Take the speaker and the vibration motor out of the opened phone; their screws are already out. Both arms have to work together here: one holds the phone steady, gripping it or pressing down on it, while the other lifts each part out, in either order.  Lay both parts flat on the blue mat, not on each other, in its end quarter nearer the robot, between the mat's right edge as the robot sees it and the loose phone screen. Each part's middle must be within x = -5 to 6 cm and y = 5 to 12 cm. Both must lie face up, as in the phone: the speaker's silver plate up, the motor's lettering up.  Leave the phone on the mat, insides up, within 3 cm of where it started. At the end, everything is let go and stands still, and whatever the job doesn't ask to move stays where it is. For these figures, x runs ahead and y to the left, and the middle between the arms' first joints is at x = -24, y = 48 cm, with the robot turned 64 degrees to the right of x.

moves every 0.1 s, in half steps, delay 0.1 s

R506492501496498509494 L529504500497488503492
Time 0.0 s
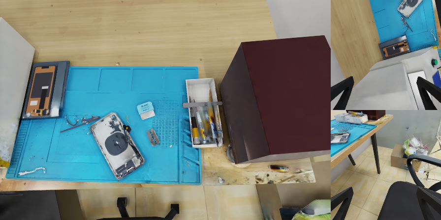C570 R447612204584538538540502408099e342606146 L410537304529595512473520406099e331486337

R514478502492498518493 L558510502492476508492
R523458503493498510500 L567514497493478510495e571472459
R528444506495496507493 L569522491493478510490e575466450
R523460503492496514493 L570514505499472508490
R525462502491498509500 L569500502498474504495
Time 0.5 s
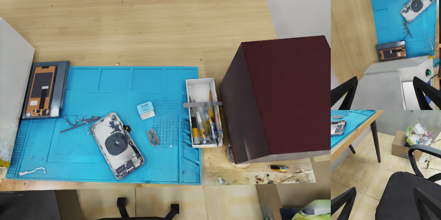C570 R449610204573560534542501409086e351605148 L425540303520597512492513401081e345483329

R525460507493498510492 L566512490495476507490
R522466510492496514492 L565528487493472510490e574488437
R524466511493496510500 L562534484493476510494e573488434
R526470511493496512492 L562526488501476507488
R522480514490496517492 L566518483496472505488
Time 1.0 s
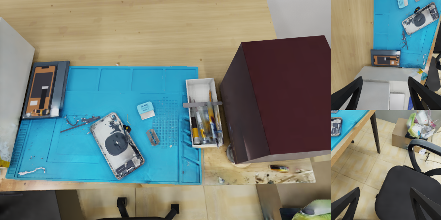C570 R452605205563572531543501410074e363604151 L438545299511599510509509401066e360482316

R524482515492496514495 L557528479493476506493
R526482516492496514491 L553542469492478508487e564518430
R524490515489496519491 L554540467492476508487e564520425
R528486517491496516495 L552528481500478504493
R528486521491496516490e569470507 L544540474494478504486
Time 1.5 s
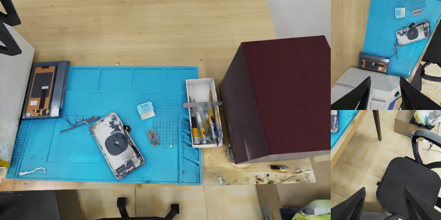C570 R456602209549584526546500411060e378598153 L451552292504600506527505404045e374486302

R527494523488494521490e620424437 L541548472490474507486
R528492515487494514495 L535542470491480505492
R539492495474494508490 L536544463489480504484
R529500528484496521490 L532552468487474505484
R527500523480492511495e594402489 L526544481490478502491
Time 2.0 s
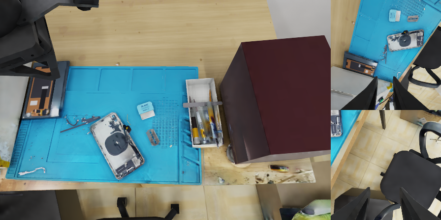C570 R461601217529594519552502414040e403580147 L459564285498600499545500411014e384498288

R534498526485498509500 L515552487489480504485
R526514544486498518500 L512556497485476504485
R524516550488498517500e555442555 L512556499487478505500
R524502565491496509500 L505568493488490503500
R518512569491496509500 L508568492486498498500e508558486
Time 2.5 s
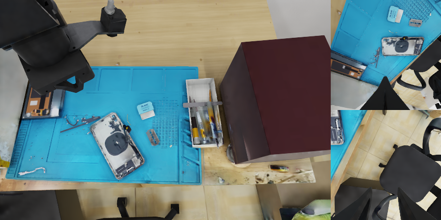C570 R467601224519598511553499415040e418564154 L461576284495599491555495417000e388509281

R513520576493498510500 L503572497485498500500
R511516575495498511500e529454578 L495580496488496501500
R515512570496498509500e530444577 L490578487493498501500
R527506553490498502500 L488568484495500502500
R512506542 L490548487
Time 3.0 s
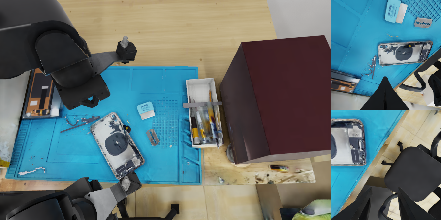C570 R470605240510599506555500417040e423556170 L460593284495599484554489417000e389520279

R504510541498500504500 L496542489498498499500
R505510537498500504500e508468547 L502538490501500494500
R506502540e510460551 L500540489500498496500e498524505
R511492533495498498500 L494536489498500499500
R508498527 L496534489
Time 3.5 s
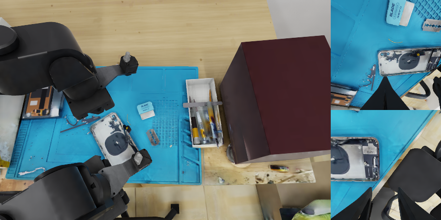C570 R472608247507600505555500417040e425550180 L460601284498599486554489417000e389525278

R502504525 L496524498498498499500
R500502524499498502500 L498520499501496498500e498510499
R502496525e504472530 L498520495
R503492528e503470532 L496524494500500500500
R508492521 L494528504503496499500e497514501
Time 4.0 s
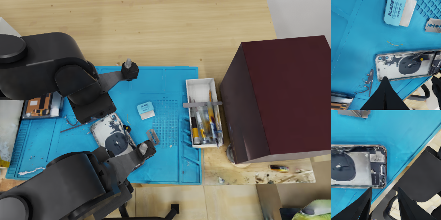C570 R472609250504600504556501417040e425547185 L461605284501599486554487417000e389528278

R501496518 L495518496
R498496514 L495510496
R498494514 L496508500
R499494513 L494510504
R498494514 L494510504
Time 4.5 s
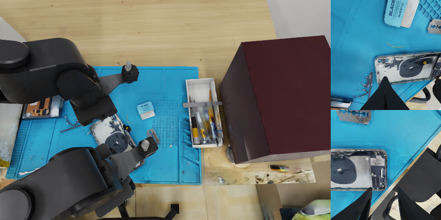C570 R473610251505600504555500417040e425546187 L461606283502599486554487417000e389528277

R498494514 L496508498
R498494514 L496508500
R498494514 L496510505
R498494514 L494510504
R499492513 L493510506e498506505
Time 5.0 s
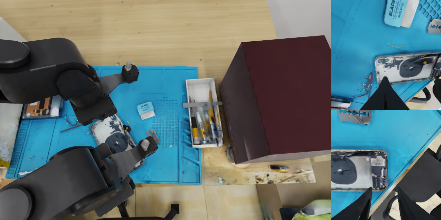C570 R472610252505600504556500417040e425546188 L461606283502599486554487417000e389528277

R499494506 L495508502
L496508498
L497508503
L495508507
L495508507
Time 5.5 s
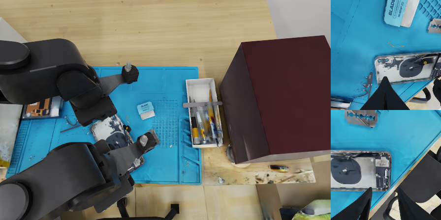C570 R472609253506600504556500417040e425545188 L461606283502599486554487417000e389529277

L495508502
R498502504 L496520498500498500500
R497504507 L496530494499498497500
R497504507 L492530499e496518505
R496506509 L492528494
R498508505e501488513 L496524500501500498500
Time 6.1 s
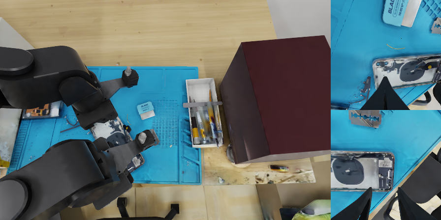C570 R472609254506600504556500417040e425545189 L461610282504599485553485416000e389531277

R498508504e501486513 L494524508503494499500e496514509
R502502501 L492522492
R502502505 L494524493496498498500
R499504506 L493520501e497510507
R496506509 L492518488
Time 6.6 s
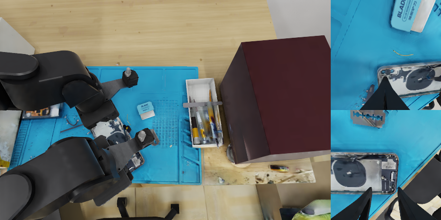C570 R471611255505600504556500417040e425544191 L461613280506599485554484417000e388533277

R497508507 L491518511
R498506504e499490513 L490518513
R499504502e500490511 L491518511
R506498496 L489518510
R506498496 L489518510
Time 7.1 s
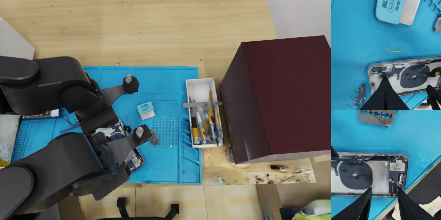C570 R470612257505600504557501418040e424543193 L461613280506599485553484417000e388533277

R503500497 L489518510
L489518510
L489518510
L489518510
L490518509
L490516509
L490516509
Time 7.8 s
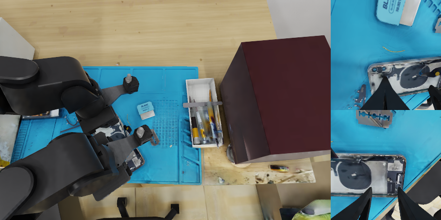C570 R470612257505600504556501417040e424543193 L461613280506599486553484416000e388533277

L490518509
L490518509
R503504497499500502500 L490516509
R504508495499498502500 L489518506
R503508499 L489518506
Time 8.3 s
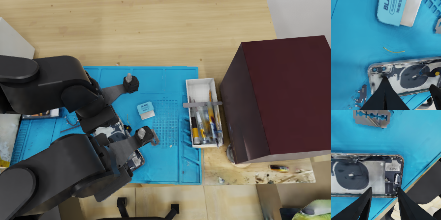C570 R471612256505600504557500418040e424543193 L461613280507599486553484416000e388533277

R498508504 L489518506
R497510503 L489518506
R497512503 L489516506
R497510503499500502495 L489516504
R495508502499500502495 L489516506
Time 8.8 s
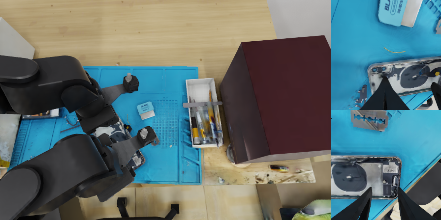C570 R472612256506600504557500418038e424542194 L461614281507599486553485417000e388533277

R492508503501498503490 L489516506
R489508506502498501490 L489516506
R489510506499500502490e499492506 L489516506
R487510505501498503492e501490507 L489516506
R489508504499496502490 L489518506
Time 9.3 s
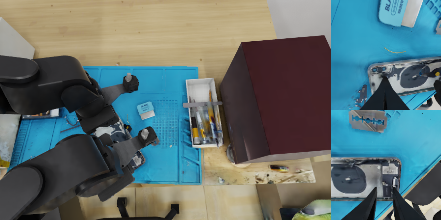C570 R472613257506600504556500417020e424542195 L461613281507599486553485417000e388532277

R493506501499498502494 L489518506
R493504501501500503492 L489516506
R492504503501500503493 L489518504
R492504503501498503494 L489516504
R492504503501498503495 L489518504
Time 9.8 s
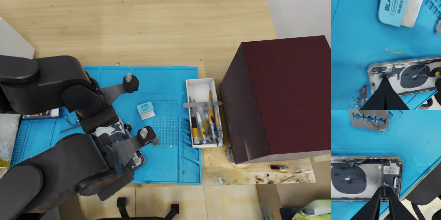C570 R472613256506600503557499418012e424541196 L461613281507599486552484416000e388533277

R492504503501500503495 L488518503
R492504503501500503505 L489516504
R492504503 L489516506
R492504503 L489516506
R492504503 L489516504
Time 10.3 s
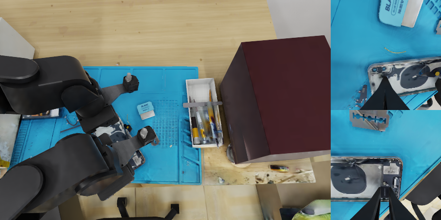C570 R472613256506600503557499418012e424541196 L461613281507599486553485417000e388533277

R497492503 L489516506
R504480502 L489516504
R509466495 L489516506
R516450488 L489516504
R516460488 L489516506
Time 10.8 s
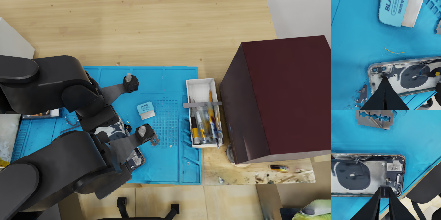C570 R471609257504600504558500418012e425539195 L461613281507599486553485417000e388533277

R516482483 L489516506
R507498488 L489516506
R503500493 L489516506
R503500493 L489516506
R503500493 L489516506
R503500493 L489516506
R503500493 L489516506
R505500493 L489516506
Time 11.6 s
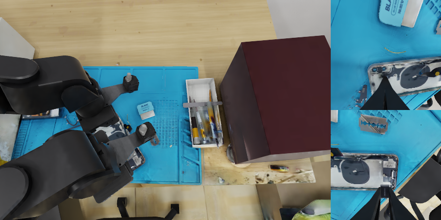C570 R472607256505600504557500418012e426538193 L461614281507599486553485417000e388533277

R502500495 L489516506
L489516506
L489516506
L489516506
L489516506
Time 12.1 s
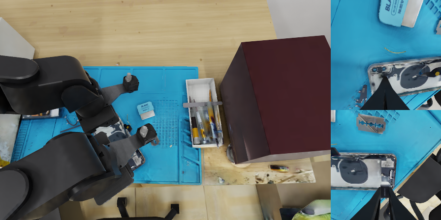C570 R473607256505600504557500418012e426538190 L461614281507599486553485417000e388533277

R475500487500504500500 L489516506
R447502477500506500500 L489516506
R428508475500500500500 L489516506
R416512491500508500500 L489516506
R412506511503514499500 L489516506
R428504519503508499500e500502500 L489516506
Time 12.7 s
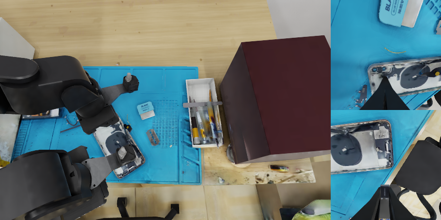C570 R459607250506600503543500410012e427542181 L461614281507599486553485417000e388533277

R437506514500514500500e499498508 L489516506
R448504499497528497500 L489516506
R438502516502524496500 L489516506
R422508529502516501500 L489518506
R420512537504512502500 L489516506
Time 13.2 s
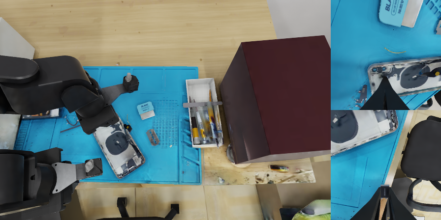C570 R445609248506600499520498402012e426545182 L461614281507599486553485417000e388533277

R431506546504504500500 L489518504
R446504542504500502500e487506538 L489516504
R461504538503500499500e491500535 L489516504
R468500532501500498500 L490516502
R471498531 L489518504
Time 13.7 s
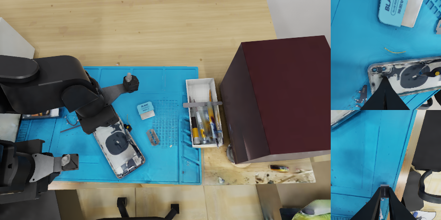C570 R435611254506600500513500401012e424549187 L461613281507599486553484416000e388533277

R473500527502498501500 L489518504
R476500524 L488516501
R476502524501498498500 L488518503
R472504525501500498500 L489516504
R471504526 L489516506
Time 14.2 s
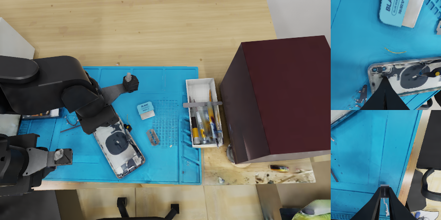C570 R432611256507600500511499401012e423549190 L461614281507599486553485417000e388532277

R477504523 L489516506
R486500518 L489516504
R489500515 L489516506
R489500515 L489516504
R489500515 L489516504
R489500515 L489516504
R489500515 L489516504
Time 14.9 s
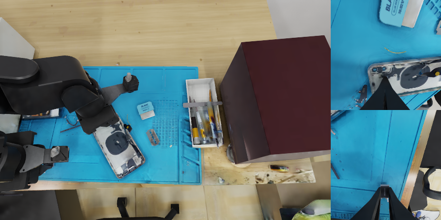C570 R431611258507600500511499401012e422550192 L461613281507599486553485417000e388533277

R488500512 L489518504
R493502506 L489516504
L489516504
L489516504
L488516501
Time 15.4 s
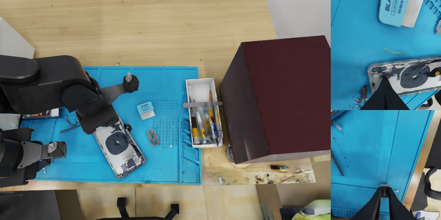C570 R429611259506600501512500401012e422550193 L461613281507599486553485416000e388533277

L488516501
L489518504
L489516506
L489516504
L489516504
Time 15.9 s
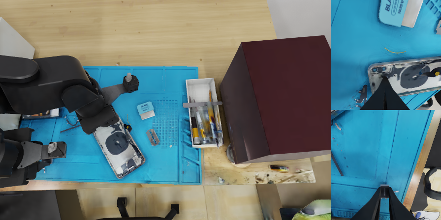C570 R430611259507600501512500401012e422551193 L461614281507599486553485416000e388533277

L489516504
R497506501 L489516504
R496514500 L488518501
R494516499 L488518501
R497514501 L489516504
R504506502 L489516504
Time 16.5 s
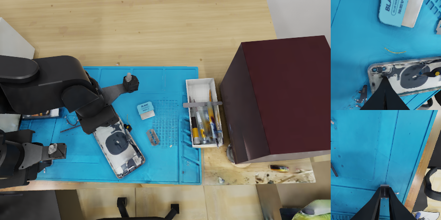C570 R428614259507600500513499401012e421552193 L461614281507599486553485417000e388533277

R504502500 L489516504
R507502499499502502514 L488518501
R507502499499502502509 L489516504
R508500497500502500505 L489516504
R505498498 L489516504
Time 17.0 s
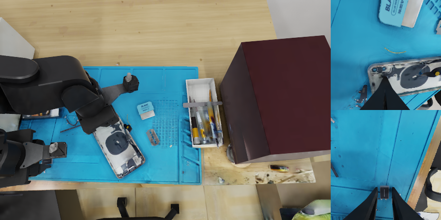C570 R428614259507600500513499401022e421553193 L461614281507599486553485417000e388533277

R505490498 L489518504
R507482499 L489516504
R534472487500502500505 L488518503
R560462474501500498505 L488518503
R565468467 L489516504
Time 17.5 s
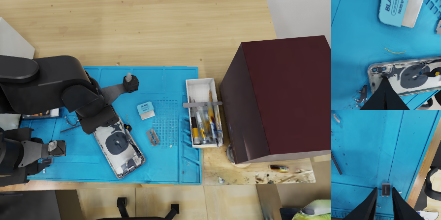C570 R430610260506600502516501401025e422551191 L461614281507599486553485417000e388533277

R575484450497498497506 L489516504
R572494451498488499506 L489516504
R577492449497490497500 L488518503
R587492442497488497500 L488518503
R585494446499482497500 L489516504
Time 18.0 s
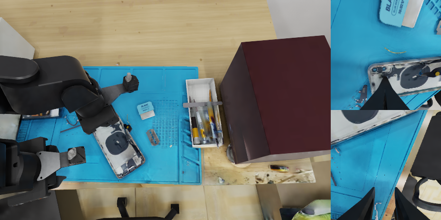C570 R444608253507600504530502405031e426545183 L461614281507599486553485417000e388532277

R570496450497490497500 L489516504
R577496453497492497508 L489516506
R583494465499482497508 L489516504
R581492461497490497505e513462481 L489516504
R586494473497498497500e509464504 L489516504
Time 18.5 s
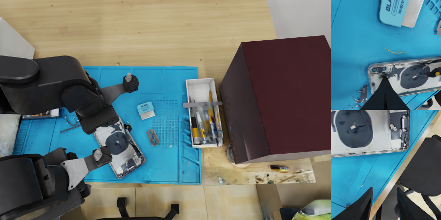C570 R456608248506600506548503412038e428540179 L461614281507599486553485417000e388533277

R585494496497492497500 L489518504
R580496507497496497500 L489518504
R548494510 L489516504
R536492512499502497500 L488518501
R536494514498500499500 L488518501
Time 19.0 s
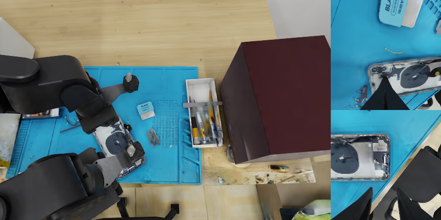C570 R469609250507600506555501417038e428536184 L461614281507599486553485416000e388533277

R537492516499502497500 L489516504
R532488516501502498500 L489516504
R530490507 L489516504
R530490502501504498500 L488516501
R524490504501502498500 L488516501
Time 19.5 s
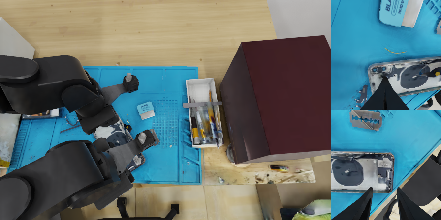C570 R473610254508600506557500418038e427535192 L461614281507599486553485417000e388533277

R522488505 L489516504
R523488508500502500500 L489516504
R522488505 L489516504
R518488499 L489516504
R516488494 L489516504
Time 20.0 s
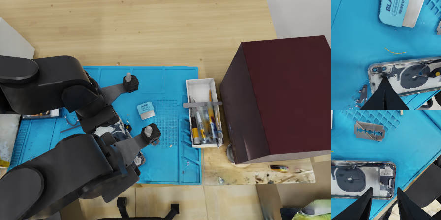C570 R475610257508600506558500419038e425535197 L461614281507599486553485417000e388532277

R513488495 L489516504
R513488495 L489516504
R511488496 L489518504
R511488496 L489518504
R511488496 L488516503
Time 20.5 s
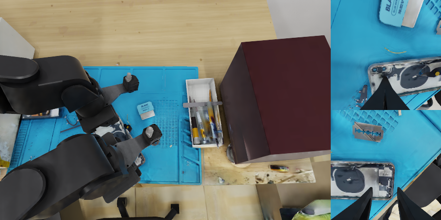C570 R475610256508600506558500418038e425534197 L461613281507599486553485416000e388533277

R511488496 L488518501
R510488498 L489516504
R511490496 L489516504
R509496495 L489518504
R507500494 L489518504
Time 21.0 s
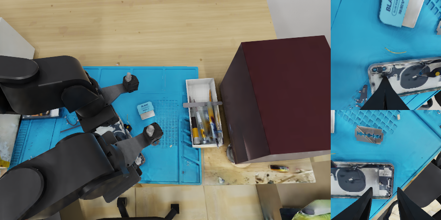C570 R476608257508599506557501418038e425534197 L461613281507599486553485416000e388532277

R504498495 L488518501
R503498497 L488518501
L488516501
L489516504
L489516504
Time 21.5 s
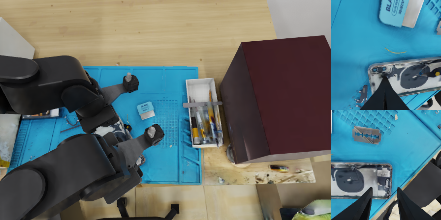C570 R476609256508599506557500418038e425534197 L461614281507599486553485417000e388533277

R503498497 L489518504
R503498497 L489516504
R503498497 L490516502
L488518501
L490518502
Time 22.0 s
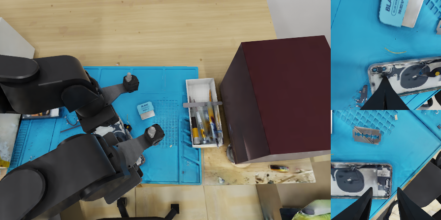C570 R476608256508599506557501418038e425534197 L461613281507599486553485416000e388533277

L488516501
L490516502
L489516504
L490518502
L488518501
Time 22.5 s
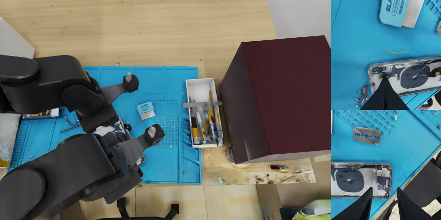C570 R477608256508599506557501418038e425534197 L461613281507599486553485416000e388533277

L488516501
L488516501
L489516504
L489516504
R498506505 L489516504
R493510510 L490518502
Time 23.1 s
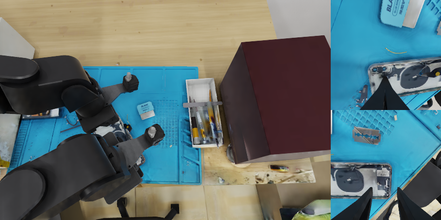C570 R477608256508599506557500418038e425534197 L461614281507599486553485417000e388532277

R490512513 L488518501
R481514522 L488516501
R481516524 L488516501
R482518521 L490516502
R485518513 L489516504
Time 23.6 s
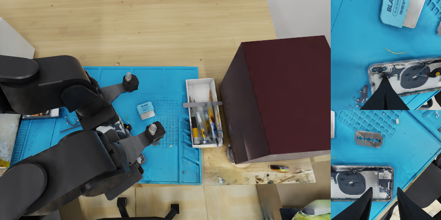C570 R477609258509599506556500417038e424534199 L461614281507599486553485417000e388532277

R485518509 L490518502
R487516505 L489518500
R486514507 L488518501
R486514507 L489518500
R486514507 L490516502
R486514507 L488516501
R484514506 L488516501
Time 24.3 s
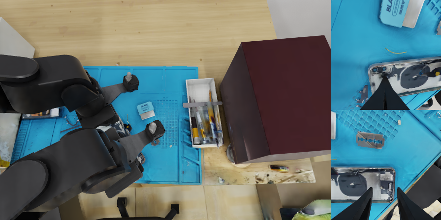C570 R477609259509599506556500417038e424534201 L461614281507599486553485417000e388533277

R487512505 L490516502
R493506506 L490516502
R495502507 L490518502
R495500507 L489516500
R497500503 L489516500
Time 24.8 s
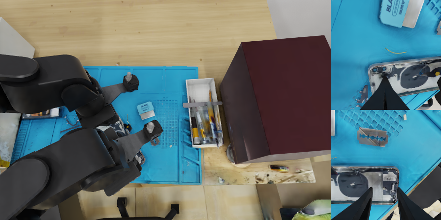C570 R475611259508599506556500417038e423535201 L461613281507599486553485417000e388533277

R497500503 L488516501
R497500503 L488518501
L490516502
L490516502
L488518501
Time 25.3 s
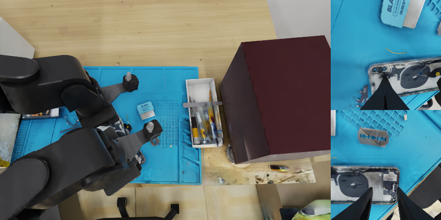C570 R475611259508599506556500417038e423535201 L461613281507599486553485417000e388532277

L489516500
L488516501
L490516502
L490516502
L488518501
